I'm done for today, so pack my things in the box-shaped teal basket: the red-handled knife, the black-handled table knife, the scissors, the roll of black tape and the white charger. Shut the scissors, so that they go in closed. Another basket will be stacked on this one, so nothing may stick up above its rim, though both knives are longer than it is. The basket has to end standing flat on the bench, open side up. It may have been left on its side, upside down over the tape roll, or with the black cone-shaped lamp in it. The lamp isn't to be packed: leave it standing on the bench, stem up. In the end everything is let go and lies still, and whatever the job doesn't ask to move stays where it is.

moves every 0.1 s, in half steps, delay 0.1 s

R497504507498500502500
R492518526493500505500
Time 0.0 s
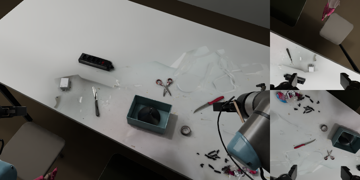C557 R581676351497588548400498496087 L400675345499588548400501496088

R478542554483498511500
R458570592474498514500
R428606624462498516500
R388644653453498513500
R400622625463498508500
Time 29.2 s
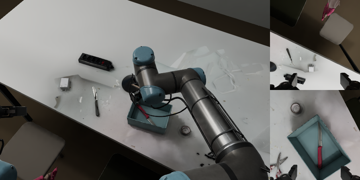C557 R515732392508600506418509443087 L400675345499588548400501496088

hold
R510492500500502500500
R542470498503506506500
R588434492506514511500
R641394480511524517500
R688360461514532524500
R658384463513528520500
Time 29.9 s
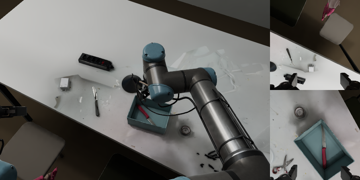C557 R524725392504600508415508448087 L400675345499588548400501496088

R681366442518532522500
R692354418522536523500
R655384427519530519500
R663372402523536521500
R660370382529538518500
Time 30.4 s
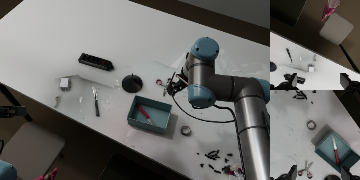C557 R552704383495598517407501463087 L400675345499588548400501496088

R656364360535542517500
R642368348539544514500
R616384350540542510500
R589406367537538506500
R560430390531532503500
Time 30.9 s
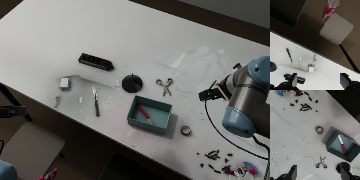C557 R575683363492593536401498484087 L400675345499588548400501496088

R538454421522524501500
R521472450514516500500
R512486472508508501500
R506496485504504501500
R503500493
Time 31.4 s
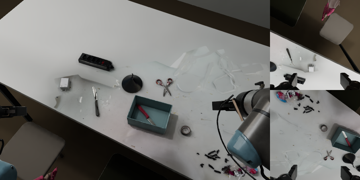C557 R581676352496588547400499495087 L400675345499588548400501496088

hold
hold
hold
hold
hold
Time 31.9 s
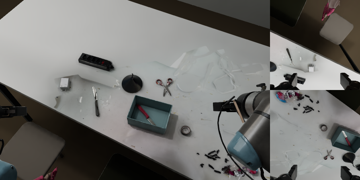C557 R581676351496588548400498496087 L400675345499588548400501496088

hold
L503502506
L514510524496500499500
L528522552491498497500
L548540588485498496500
L570562623481498495500
L588588652475496496500
L606620676471496494500
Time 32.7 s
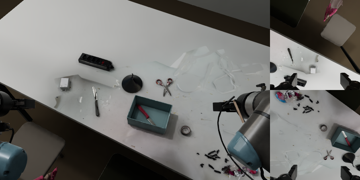C557 R581676351496588548400498496087 L405679354499590543400502495088

L623652691469494495500
L598626649475494496500
L606652651473494496500
L612678651471494496500
L589648618477494497500
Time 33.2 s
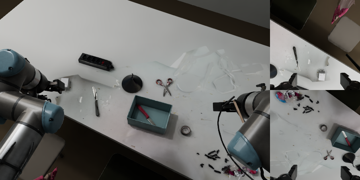C557 R581676351496588548400498496087 L422701381501596528400503491088

L600680620473494498500
L603704618471492498500
L583668590478494499500
L588692587476494500500
L587706578476494500500
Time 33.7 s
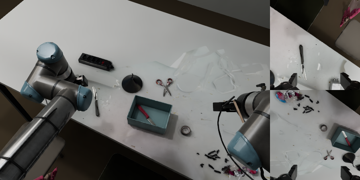C557 R581676351496588548400498496087 L436728398501599515401503488088

L588718571474492502500
L582716560476492502500
L570692546480494501500
L551648531484496500500
L533598517490496502500
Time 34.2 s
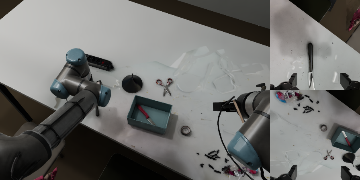C557 R581676351496588548400498496087 L447755407500600504401500484088

L520558509494498501500
L511530504
L507514503
L504506501
L502504502
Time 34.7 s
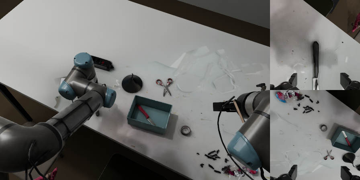C557 R581676351496588548400498496087 L450765409499600500401499483088

hold
hold
hold
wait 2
L500508500500500500460
L502518498500500500460
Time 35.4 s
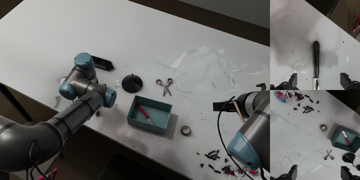C557 R581676351496588548400498496087 L450765409499600500401499483088

L502528498500500500460
L501536496
L501540496500500500470
L501542496500500500485
L501540496500500500494
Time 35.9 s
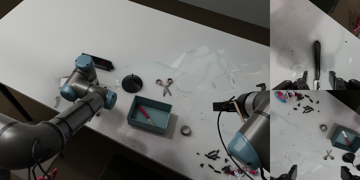C557 R581676351496588548400498496087 L450769409500600501401500483047

L501536496500500500494
L499532496
L499528496
L500522498498500500460
L500514498498500500460
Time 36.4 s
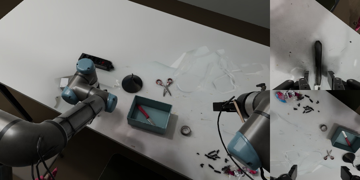C557 R581676351496588548400498496087 L451774409500600501401500483042

L500510498498500500460
L500504498
L498502498500500500474
L498502498500500500488
L498502498500500500487
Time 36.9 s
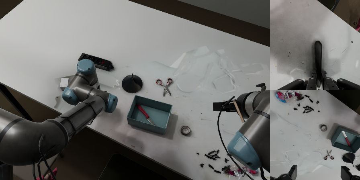C557 R581676351496588548400498496087 L451775409500600500401500483013

L498502498500500500488
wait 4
L498478498
L498454498
L498418498
L500382502
L501358504
L500346502
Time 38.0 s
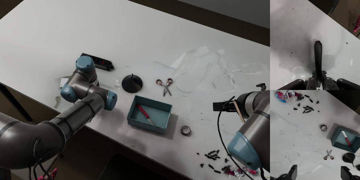C557 R581676351496588548400498496087 L451766408499600500401499483013

L500376502
L500412502
L500446500
L500470502
L500482502
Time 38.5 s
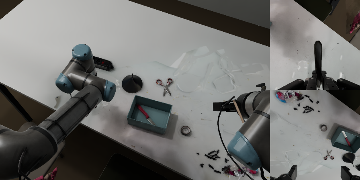C557 R581676351496588548400498496087 L451752408499600500401499483013

L500490502
L500496502
hold
hold
L500504500
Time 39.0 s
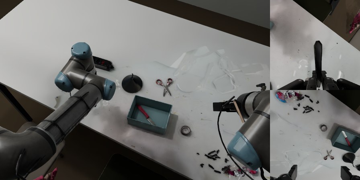C557 R581676351496588548400498496087 L451750409500600500401500483013

L500504500
L500504500
L498504498
L498504498
L498504498
L500504498
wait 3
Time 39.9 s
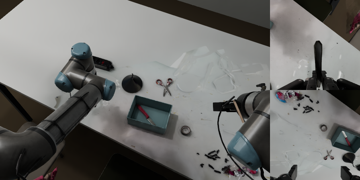C557 R581676351496588548400498496087 L451750408500600500401500483013

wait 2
L508498501
L530498497500496500490
L564500494498490502490
L605500488496482503490
L645498482495474505490
L680500470495468505490
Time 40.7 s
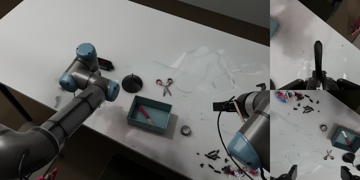C557 R581676351496588548400498496087 L457751408499600499402499479013

L708500458495462507490
L726500443495460507490
L736500429495458509490
L736500417497458509490
L727500408498458510490
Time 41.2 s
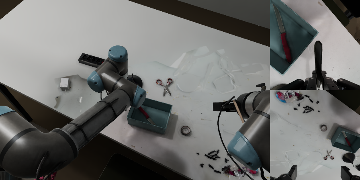C557 R581676351496588548400498496087 L488751401496600496408495461013

L710500405500460510490
L684500409500466510490
L651500418499472508490
L612500436501478506490
L571500459501486504490
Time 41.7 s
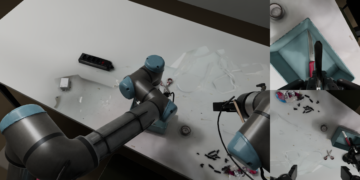C557 R581676351496588548400498496087 L519751387492599494418490443013

L541500475500492502490
L521498489
L511498494
L506498497
L504498499
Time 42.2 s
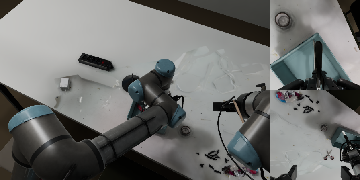C557 R581676351496588548400498496087 L524751384491599494420489441013

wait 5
L502512498
L502522498500498500490
L502532498
L501542496
L499544496
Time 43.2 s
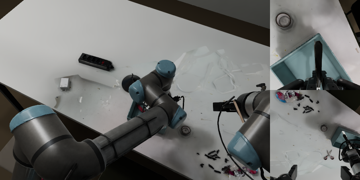C557 R581676351496588548400498496087 L525753384491599494421489440013

L500546498
L500548498
L500548498
L500548498
L500548498
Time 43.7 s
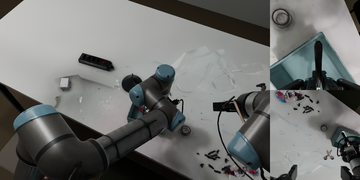C557 R581676351496588548400498496087 L525759383491599494421489440013

L498548498
L498548498
L498546498
L498542500
L498538500
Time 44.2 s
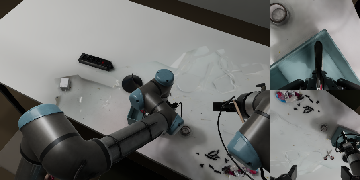C557 R581676351496588548400498496087 L525766383491599494421489440013

L498536500
L498528498500500500514
L498520498500500500511
L498512498500500500511
L498506498500500500511
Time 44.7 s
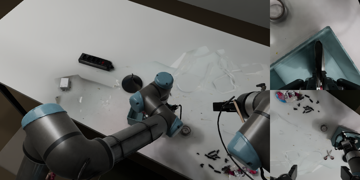C557 R581676351496588548400498496087 L525771383491599494421489440017

L498504500
hold
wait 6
L502470502
L504440501
L505396503
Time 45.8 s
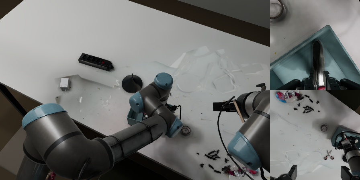C557 R581676351496588548400498496087 L525771383491599494421489440023

L505356503
L504352501500500500540
L502358502500500500540
L502396500500500500540
L502430500502500500540
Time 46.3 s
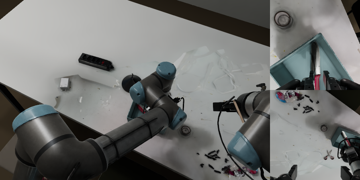C557 R581676351496588548400498496087 L525754384491599493421488440031

L502458500502500500540
L502476500502500500534
L502486500502500500524
L504490499500500498524
L502492500500500498511
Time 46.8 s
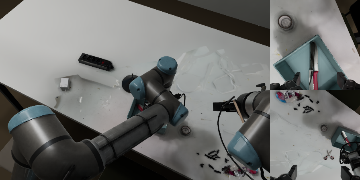C557 R581676351496588548400498496087 L525747384490599494421489440087

L502496500
hold
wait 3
L495502507
L481506521500504500500
L460508541500508498500
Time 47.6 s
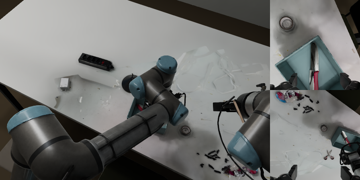C557 R581676351496588548400498496087 L525746384491599494421489440088

L432514567500512498500
L401520594499518496500
L370526617499522496500
L341530634499528494500
L310534647499532494500
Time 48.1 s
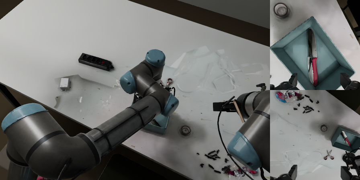C557 R581676351496588548400498496087 L514748394493600494416491446088

L283538653501534492500
L326530618501528494500
L308532617501528494500
L289534614501530494500
L257538617503534493500
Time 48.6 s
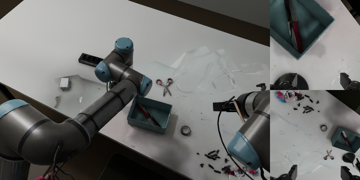C557 R581676351496588548400498496087 L486752415496600495409494460088

L303532589501528496500
L286532584503530495500
L275534577504530497500
L254536573504532497500
L304530555502526498500
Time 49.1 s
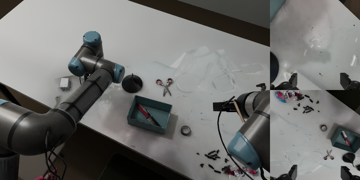C557 R581676351496588548400498496087 L453757429498600497403498475088

L301530545502526498500
L305528536504524497500
L304528530504524497500
L316526525504524499500
L343524516502520500500
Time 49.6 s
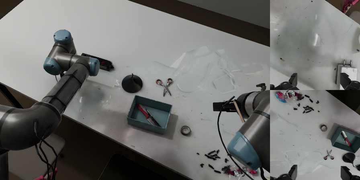C557 R581676351496588548400498496087 L423760437500600499401499488088

L382520510502516500500
L422514506500510500500
L454510503
L476508502
L490506500
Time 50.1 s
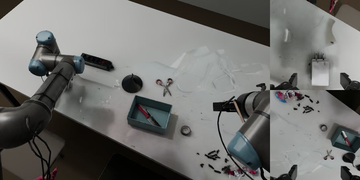C557 R581676351496588548400498496087 L406762439500600501400500496088

L496506499
L498506498
L500504498
hold
hold
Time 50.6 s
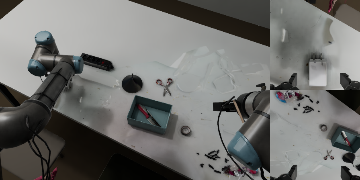C557 R581676351496588548400498496087 L405763438500600500400500496088

hold
hold
L500508502500500500480
L501518504500502500480
L499526506500502500480
L499534508
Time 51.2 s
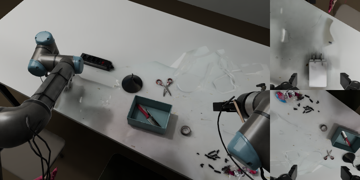C557 R581676351496588548400498496087 L405764439500600500400500496080

L499536506500502500495
L499538506
L499538504
L498538502
L498534500
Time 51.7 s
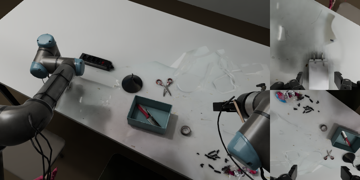C557 R581676351496588548400498496087 L405769440500600500400500497068

L498530500
L498522498500500500460
L498514498500500500460
L498508498500500500460
L498504500
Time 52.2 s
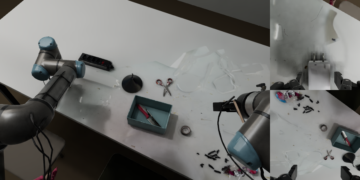C557 R581676351496588548400498496087 L405773440500600500400500497060

L498502500500500500460
L498502500500500500460
L498502500500500500460
L498502500500500500460
hold
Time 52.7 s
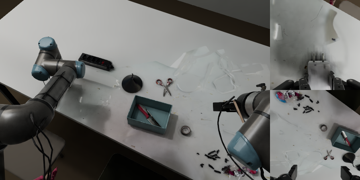C557 R581676351496588548400498496087 L405773440500600500400500497042

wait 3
L500482498
L500464498
L500434498
L500404500
L500412502
L500434502
L500456502
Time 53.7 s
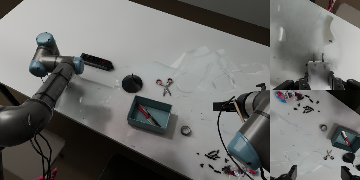C557 R581676351496588548400498496087 L404765439500600499400500497042

L500474502
L500484502
L500494502
hold
L500504502
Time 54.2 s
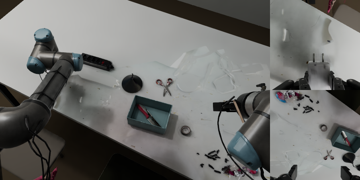C557 R581676351496588548400498496087 L404760439500600500400500497042

L500506500
L500506500
L500506500
L500506500
L500508498
L500508498
L500506498
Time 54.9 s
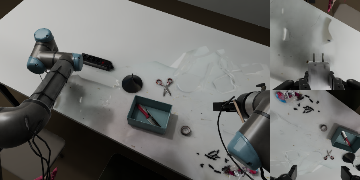C557 R581676351496588548400498496087 L404760440500600500400500497042

hold
hold
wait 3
L508496499
L534494495498496502490
L575490490496492503490
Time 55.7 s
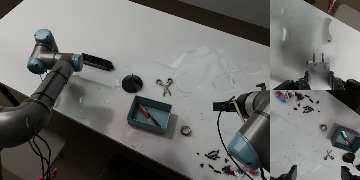C557 R581676351496588548400498496087 L405761440500600500400500497042

L625484481495488505490
L673476469491482507490
L715470452489478510490
L749466435488474512490
L700470445491480509490
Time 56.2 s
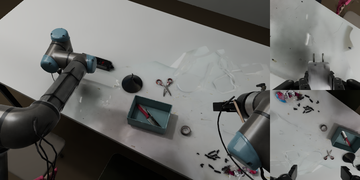C557 R581676351496588548400498496087 L424760436497600496401497490042

L716466430492478513490
L727462412492476515490
L683468427494480513490
L702464406495478517490
L711462388497476519490
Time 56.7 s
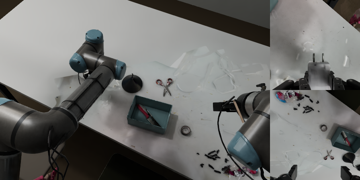C557 R581676351496588548400498496087 L456756425491599490403489479042

L728458367499474522490
L681464391501478518490
L676464380501478520490
L665464375503480520490
L660464370503480520490
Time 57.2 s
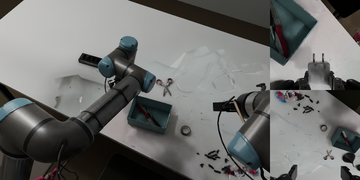C557 R581676351496588548400498496087 L488751406481597486409478466042

L648464372505480519490
L624466388506484515490
L592472415506488511490
L558480444505492507490
L533486467503496504490
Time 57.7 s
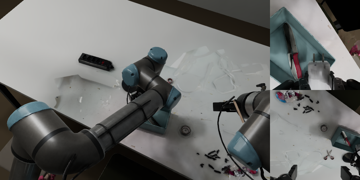C557 R581676351496588548400498496087 L506747391474596487414471459042

L518492483
L509494491
L505494495
L504494497
L504496497
